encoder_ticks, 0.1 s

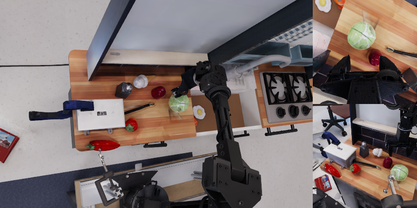R joints -22 13 12 -4 64 -48, 302 -133 208, -2 -5 -100, -46 89 -4, 52. Camera 158 247 800, 15 -43 -89, -10 -90 42
1799,2195,2188,2008,2779,1505,52

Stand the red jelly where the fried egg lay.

1835,2211,2204,2029,2755,1561,54
